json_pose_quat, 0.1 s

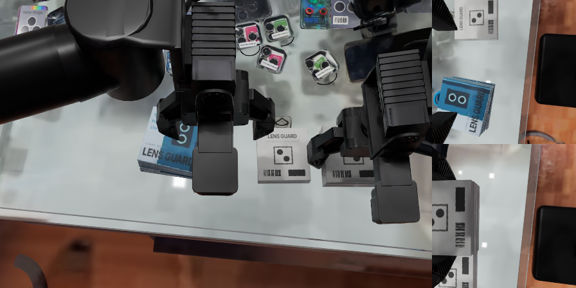R 389 -161 46, 0 0 -100, -10 100 0, 84. L 394 43 106, 0 -1 -100, -9 100 -1, 103. Camera 167 23 792, 30 3 -95, 9 -100 0
{"right": {"position": [0.389, -0.161, 0.046], "rotation": [0.001, 0.050, -0.999, 0.001], "gripper": 0.084}, "left": {"position": [0.394, 0.043, 0.106], "rotation": [0.001, 0.044, -0.999, 0.005], "gripper": 0.103}}

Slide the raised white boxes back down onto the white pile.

{"right": {"position": [0.406, -0.116, 0.045], "rotation": [0.001, 0.045, -0.999, 0.004], "gripper": 0.081}, "left": {"position": [0.394, 0.110, 0.106], "rotation": [-0.001, 0.048, -0.999, 0.002]}}
